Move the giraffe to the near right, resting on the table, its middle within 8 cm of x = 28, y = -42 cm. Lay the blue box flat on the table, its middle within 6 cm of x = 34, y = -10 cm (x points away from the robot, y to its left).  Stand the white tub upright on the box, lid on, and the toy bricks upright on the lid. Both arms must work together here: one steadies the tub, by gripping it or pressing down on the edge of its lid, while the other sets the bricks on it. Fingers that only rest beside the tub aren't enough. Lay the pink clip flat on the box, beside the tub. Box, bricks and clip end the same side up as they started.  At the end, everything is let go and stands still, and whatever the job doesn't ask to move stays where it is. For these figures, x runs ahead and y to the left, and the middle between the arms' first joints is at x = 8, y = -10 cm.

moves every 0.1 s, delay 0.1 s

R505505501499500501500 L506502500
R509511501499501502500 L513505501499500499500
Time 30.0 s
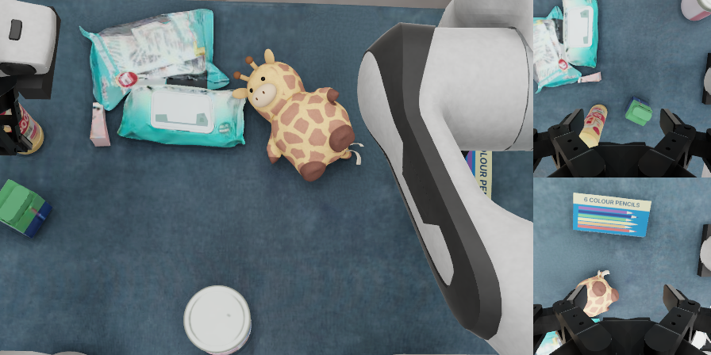C571 R554680327500600497499497400085e554593212 L431679330501600501499501400085e429594211

R523527503497502505494 L532512502498500498500
R536543504496503507494 L550519503497500497500
R550561505494504510490 L569527505496500496494
R559573506492504511494 L580534507495500495494
R562579507491504512489 L585538507494500495494
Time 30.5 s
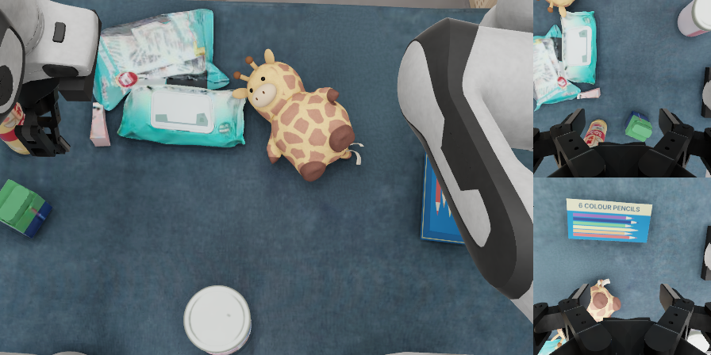C571 R564690328492600495495495400076e556591219 L445682331505600499497499400081e429593215

R563580508491504512494 L586539508494500495500
R562580510490504513490 L586537509493499495495
R563579513490504512494 L587536511493499495500
R560573515491504511489 L588535512493499494494
R558569515491503509494 L589536513493499494500
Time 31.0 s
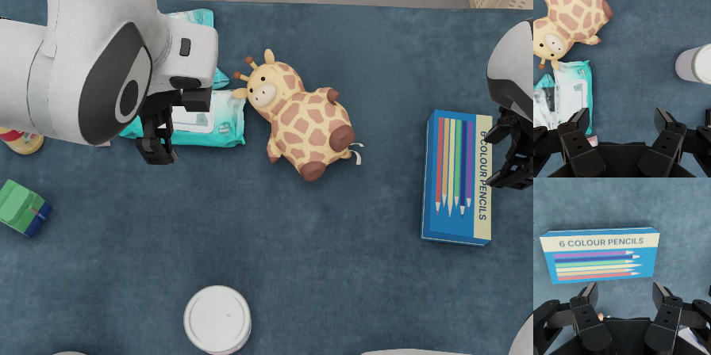C571 R586716329475596487489484402062e562586248 L477695331511599493494493400072e431588231

R545555513493501507494 L589536512493499494500
R534543511494500505500 L590537512493499494500
R520526509497499503500 L591537512492499494494
R510513507498499502500 L592538512492499494494
R504505504 L593538512492499494494
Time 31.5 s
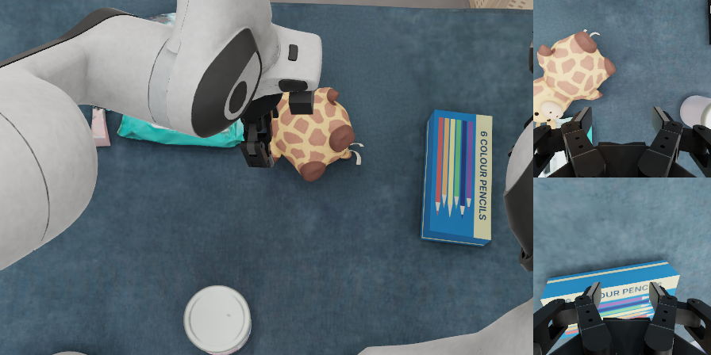C571 R600733331468593481487476404055e567592275 L508706333517598486491487401066e439588254

R501501502 L593539512492498494500
L594539512492498494495
L594539513493499494500
L593540513493499494494
L592541513494499495500
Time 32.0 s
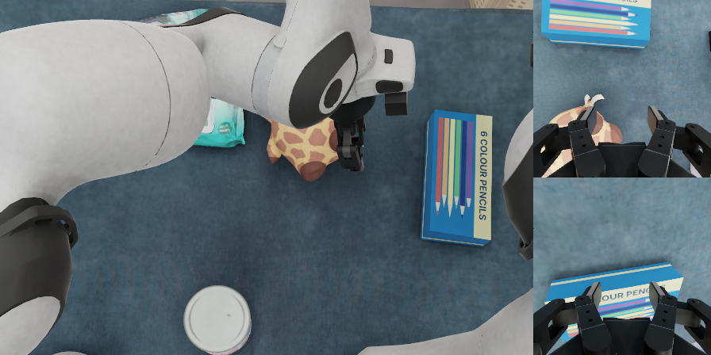C571 R600734332468593481488476404055e567593277 L540717334524595478489480403058e451596277

L573544513495499496500
L555547512496499497500
L533541510498498499500
L517533509
L509520508
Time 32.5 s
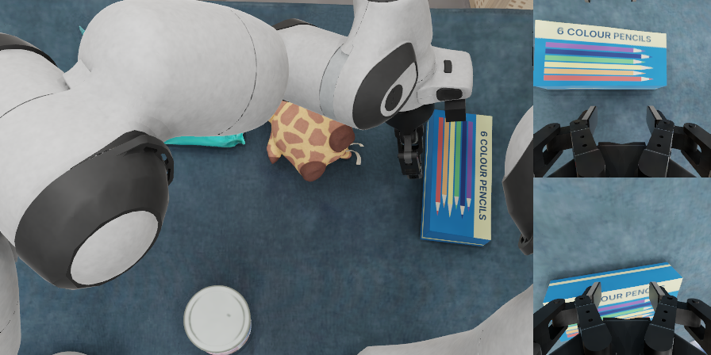C571 R601734332467592481488476404055e568593277 L561731335528592473487475404056e463610292

L506510506
L505505505
L504503504
L504504503
L503505502
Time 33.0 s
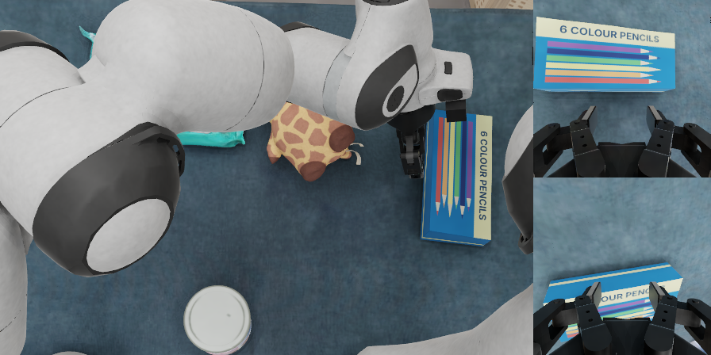C571 R601734332467592481488476404055e568593278 L562733337528592473488475404056e464612294

L502505502
L501504501
L500502501
hold
hold
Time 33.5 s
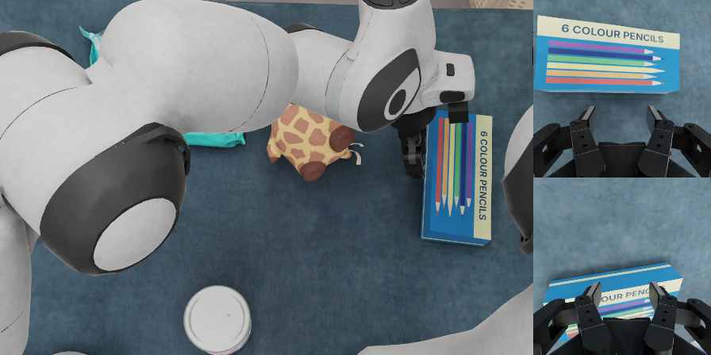C571 R601734332467592481488476404055e568593278 L563735337528592474489476404056e465613294

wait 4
R499502500 L500503499
R499506500 L500506499
R500514501 L501515500
R500522501 L502522500
R500531501 L503529500
R502536502 L504532500
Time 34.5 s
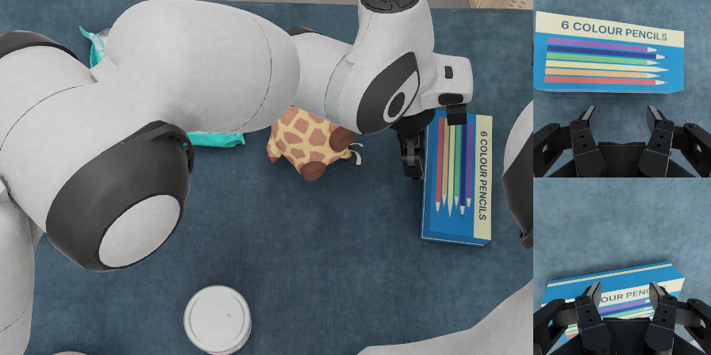C571 R600736332465592481488475404055e568594279 L563738337528592474489476404056e466615296

R501537503 L505532501
R500536503 L506530502
R498529505 L508522502
R496522505 L511515502
R494514506 L513508502
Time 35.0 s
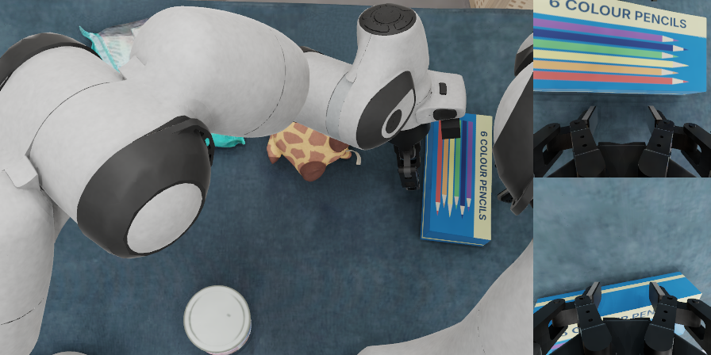C571 R598746331465592480488474404055e569598287 L564748336527592473490475404056e469620299

R493509506 L514503502
R493506506 L513501502
R493505505 L512501501
R493505504 L509502501
R492505504 L508501500
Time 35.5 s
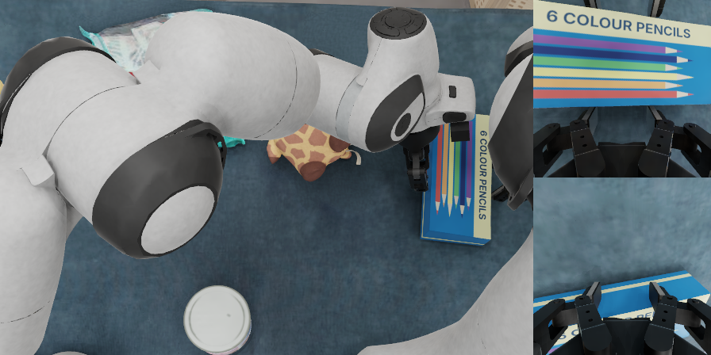C571 R596748332465592480489475404055e568599288 L567749336528593474489476404056e471623299

R493505503 L507501500
R493504503 L507501500
R493501503 L506497500
R492497502 L507494500
R492490502 L506487500
R492484502 L506481499
R492478502 L505475498
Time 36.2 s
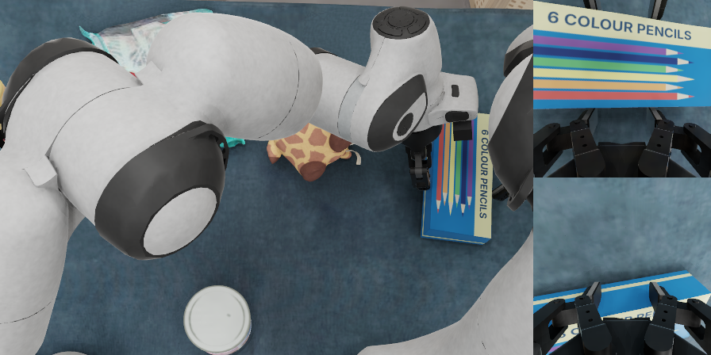C571 R597747333465592480489475404055e568599288 L568749337528593475489477403056e471623299

R491473500 L505469497
R490475497 L503470495
R488478496 L502473494
R488485494 L501479493
R487490494 L501485492
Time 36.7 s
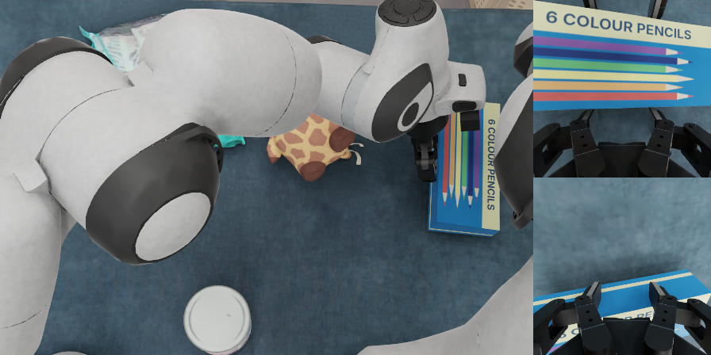C571 R598741335466592482489477403055e568596283 L569743339528593476489478403056e471621298

R487494493 L501489491
R487495493 L501490491
R487495494 L501490491
R487495494 L501490492
R488495495 L502491493
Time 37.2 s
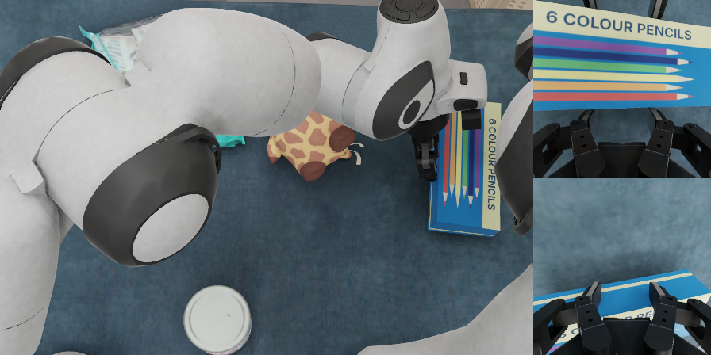C571 R597740334466592482488477403055e567595282 L569742338527593475489477403056e470620297

R489496497 L503492495
R491498499 L504494496
R492499499 L504495496
R492500500 L505496496
R492501500 L505497496
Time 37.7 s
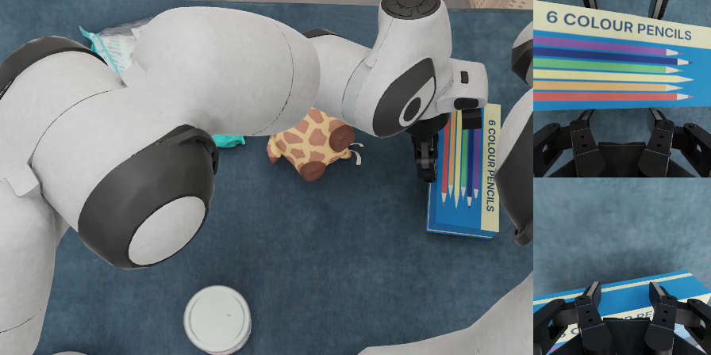C571 R596739333467593481488476404055e567594280 L568741337526593474489476404056e470618296

R492501500 L505497497
R492501500 L505497497
R492501500 L505497497
R492501500 L505497497
R493500500 L505497497
R493500500 L506497497
R493500501 L506497497
R493500501 L506497497
R491498499 L504494496
R489496498 L502492495
R483490494 L496486491
R478484491 L491480487
R471474485500499501500 L483470481
R465466481 L478463477499499497500
R459459476 L471456472499499497500
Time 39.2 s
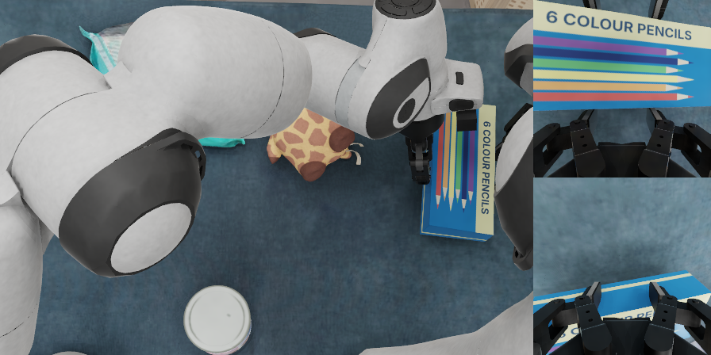C571 R592735331468593480488475404055e565592274 L564736335526593474489476404056e467614293

R454455474 L467452470500499497500
R449455474501499502500 L462452470500499497500
R447457475 L459455471500500497500
R443463478 L456461474501500497500
R441469481 L454467477501500497500
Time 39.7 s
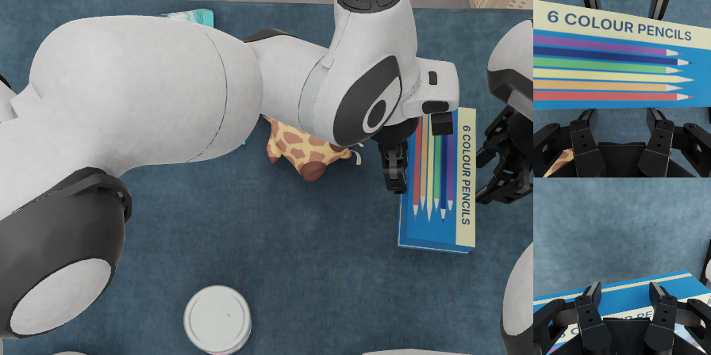C571 R579720323467592479490474404055e562586252 L551721327526593473492474404056e456600281

R439476484502499500500 L451474481501500496500
R437480487 L450479483501500496500
R434486491 L447485487501500496500
R432490495 L445489491501500497500
R429494498 L442492494501500497500
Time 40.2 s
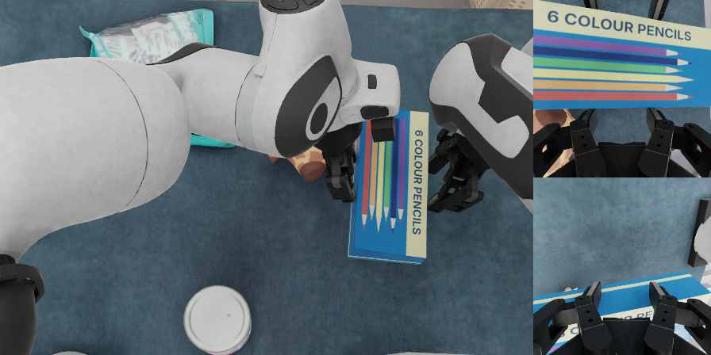C571 R559713318469593478492475404055e559586235 L530714321526593473493474404056e446591265

R429496500502500503500 L442494496502500496500
R429498502502500502500 L442495498502500496500
R429500503502500502500 L442495499502499496500
R430501503 L443495499502499496500
R430501503502500502500 L444495500502499495500
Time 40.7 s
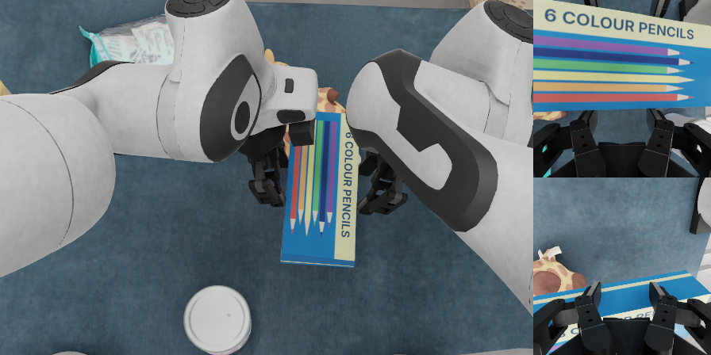C571 R534712316469592477493474404055e558587231 L506714319525593473493473404056e439588253

R434505504 L448498500502499495500
R438510504 L452502500502499495500
R444517505 L458508501503500496500
R448524505 L462514501502500496500
R453531506 L467521502502500497500
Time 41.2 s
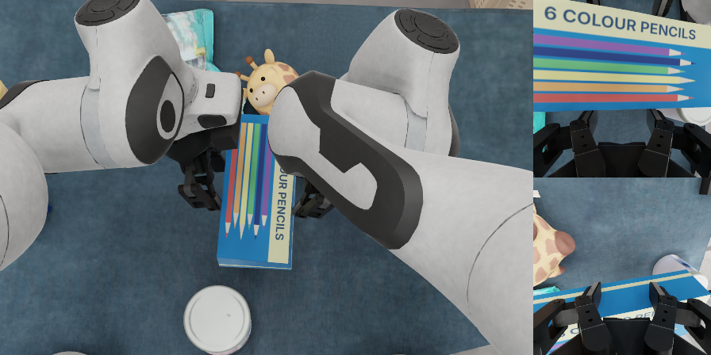C571 R514713315468593479493476403055e557587234 L485716318527592473495473404056e435587245

R457536508 L471527504503500497500
R461541509 L475534505504501497500
R464545511 L479540505503501498500
R468546512 L483545505502501497500
R471546514 L485547506501501497500
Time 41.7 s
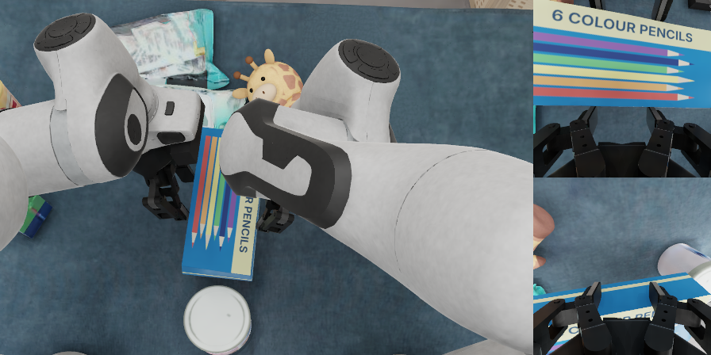C571 R502725313468592479492475404055e551586247 L474725317527593474494474403056e434587249

R475545515 L489546507
R478544516502498502500 L492545507
R482542516502498502500 L496542507
R485540516502498501500 L499540507
R487535516 L501535508
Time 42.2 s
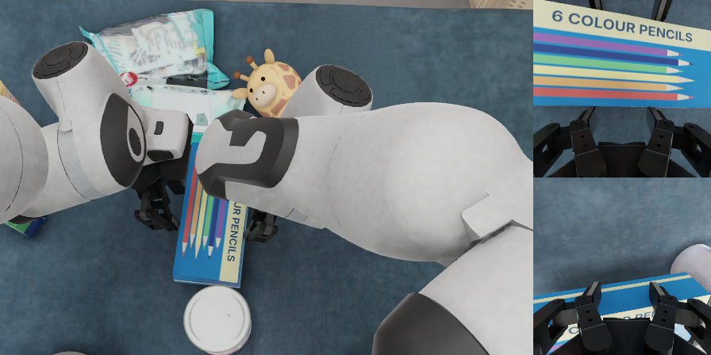C571 R498738312468592478492474404055e543588262 L469739317528592474494474404056e436589262

R488532516 L503531508
R489527516502499502500 L504527508
R490524515502499502500 L505524508
R491518515503499502500 L505517507
R491513515503499501500 L504512507
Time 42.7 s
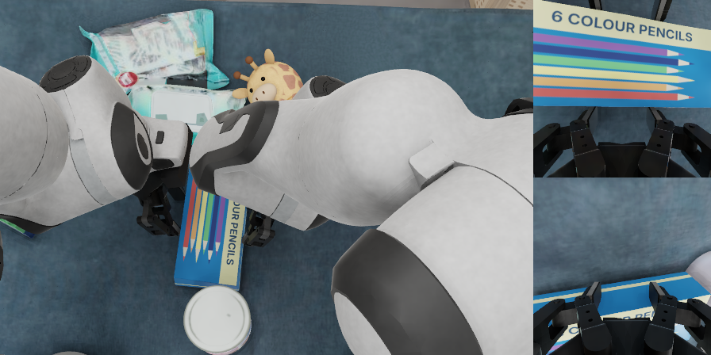C571 R497747313468592477492473404055e539591271 L468747317529592473494474404056e437591272

R495510514503499501500 L500509507
R498508514503499501500 L497507507
R502507513503499501500 L493506507
R507506513503499501500 L488505507
R509506513503499501500 L486505507
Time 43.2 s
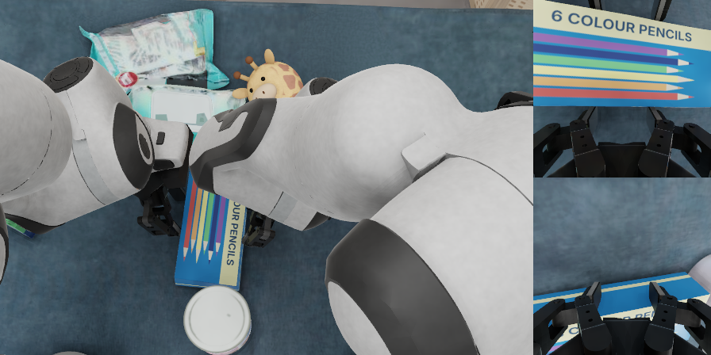C571 R497748313468592477493474404055e538592273 L468748317529592473494474404056e438592274

R512505513 L485504507
R511505512 L488504505
R510505511 L490504503
R509505511 L492504502
R508505511 L493504502
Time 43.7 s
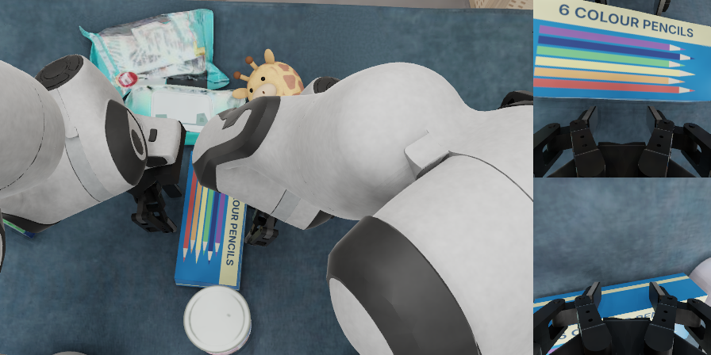C571 R498748313468592477493474404055e538592273 L466748318529592474495474403056e437592274

R508505511 L493504502
R507505510 L493504501
R504505508 L495504501
R501505505 L497504500
R499504503 L499504499
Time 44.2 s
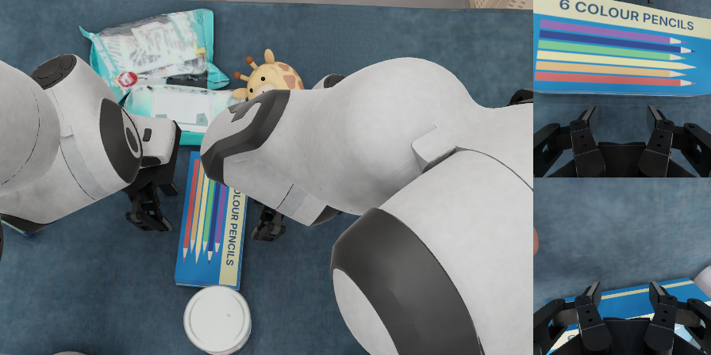C571 R501748316468592479494476403055e539592274 L464749319530592474493475403056e436592274

R497503502 L501503500
R497502502 L501501501
R497501502 L501500502
R497500501 L501500502
R498499500
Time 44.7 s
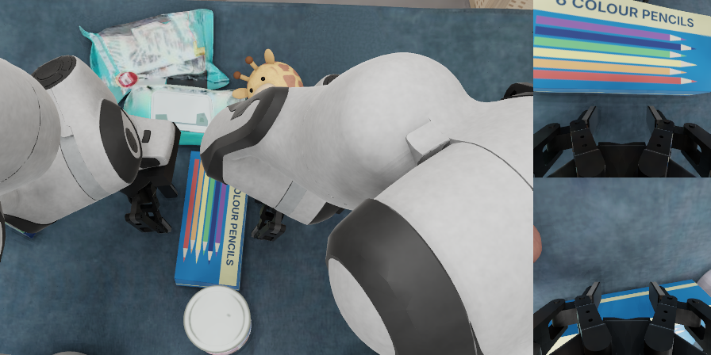C571 R500749316468592479493476403055e538593275 L464749319530592474493475403056e436592275

hold
R499499498
R499499498
R499499498
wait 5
R501495499 L500495500
R501490499 L499491500
R502477499 L497477500
R502463499 L495463499
R504448499 L490452502501503500500
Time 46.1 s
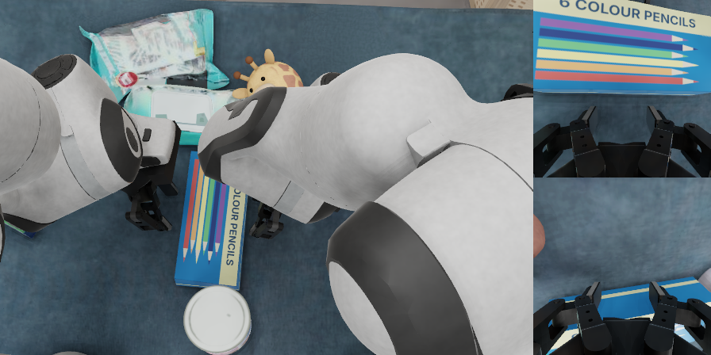C571 R499748317468593480494477403055e539592273 L464748320530592475492476403056e436592274

R507438498498502500500 L484445503501506500500
R513437506497506499500 L476452511503515500500
R518441513495509498500 L469463517504522500500
R525452529493514496509 L465477526506531499494
R529461542490518494509 L462487531506537499494
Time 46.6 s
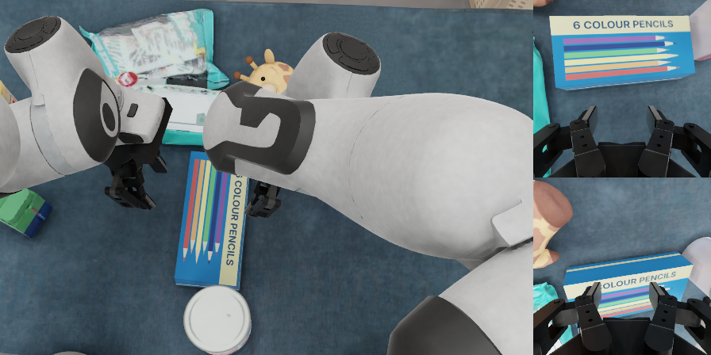C571 R499729322467592480489476404056e547587259 L459735326526594476476482405055e433589263

R532471559488522492513 L461494534506540499495
R533478570486525491507 L461499537505541499500
R533485577484527490512 L461502538504542499500
R533491580483528490507 L461503539504542499500
R533495581482527490512 L460503539504543499495
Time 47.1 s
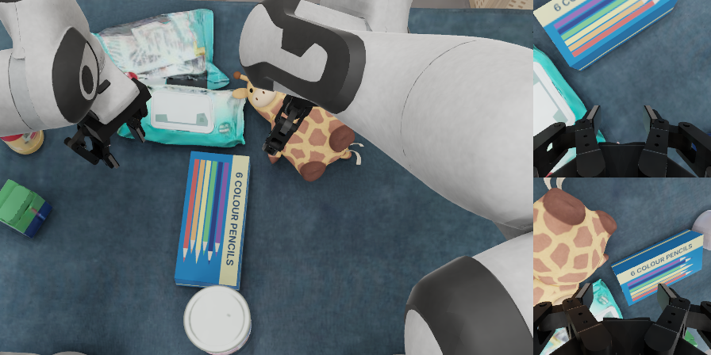C571 R508716343467592480460467414075e549588263 L448732340515597478432494427048e432590268

R533498580482527489507 L459502540505543499495
R528510563485520491506 L461501537505539500500
R522521546488514492500 L463501534505536500500
R516526525491508494500 L469501526503528500500
R513525511493504495500 L475501519502520501500
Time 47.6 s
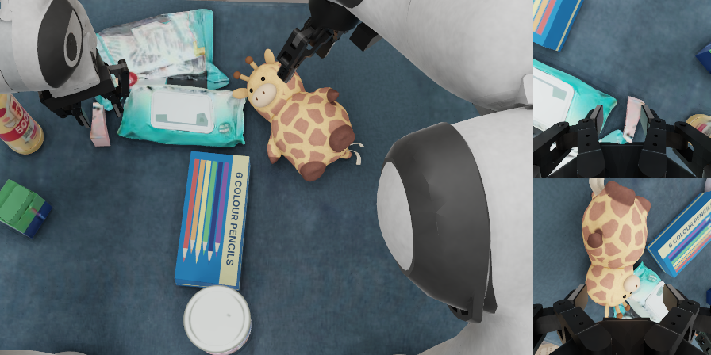C571 R516717367468592476436460434085e548594281 L437733354506598482405500468043e430593277

R512516504495502496500 L481500511501512501500
R512507503497501497500 L485500505500507502500
R512501503498501497500 L487499502500504502500
R512498504498501497500 L488499501500503502500
R512499503498501497500 L488498500
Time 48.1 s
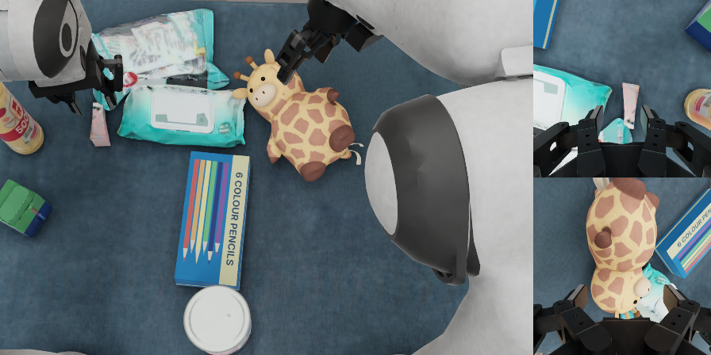C571 R516722368468591474435459436085e547597287 L435734358505598483402501480043e429594280

R512499502498501497500 L488498500
R511500501498501497500 L489498500
R508500500 L492498500
R505500500 L496499499
hold
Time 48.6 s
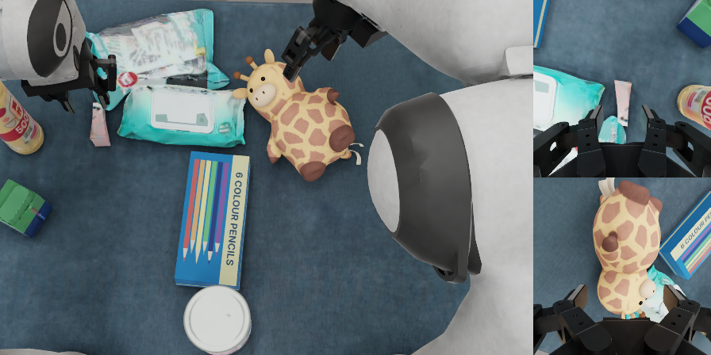C571 R519721369470592473433460437085e547597287 L432734359503599483402500482043e429594280

hold
L501499499
L501499499
L501499499
L501499499
L501499499
L501499499
L501499499
L501499499
R497504498 L501503498499500500495
R495509497 L501508498500500500495
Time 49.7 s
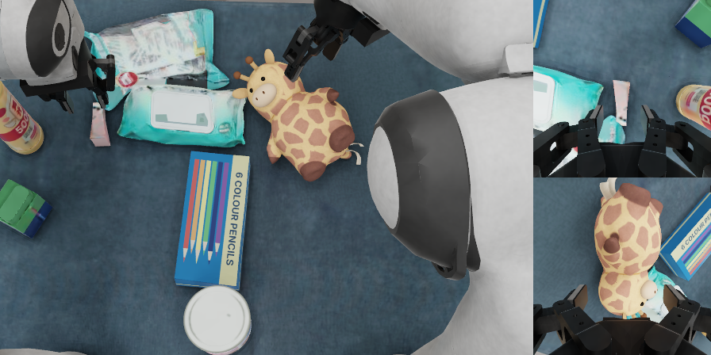C571 R519722369471592473433460438085e547597288 L431734358503599483402500482042e429594280

R491520493 L500519496500501500500
R487531490 L500531495
R484540489 L500540494500502500500
R483545487 L501545495
R484542488 L501540496
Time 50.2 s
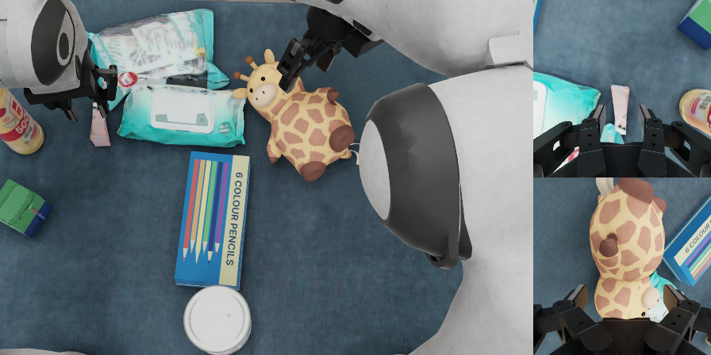C571 R516729366472591471433459438085e546599290 L431740356503598481401499483038e429596283

R486536490 L501534498
R490527493502501502500 L501525500
R492520495503500503500 L501519501
R494513497503500503500 L501513502503500500500
R496509498504500503500 L501510502503500500500
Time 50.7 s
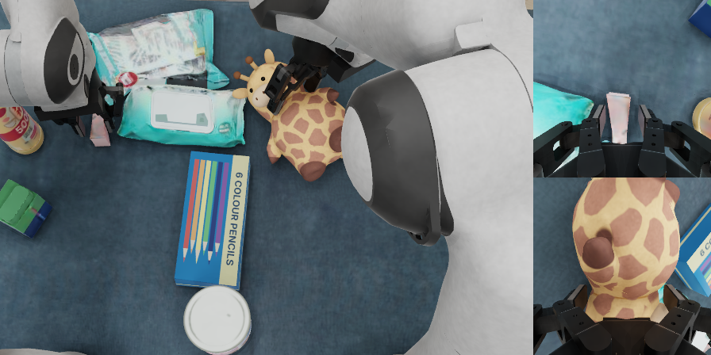C571 R512740363472591469433459439085e544603295 L431749355503598480401499483038e428599290

R497506499504500502500 L501508502503500500500
R497505499504500502500 L501507502
R497505498503500502500 L501506502
R497505498503500502500 L501506501
R497505498503500502460 L501506501503500500462
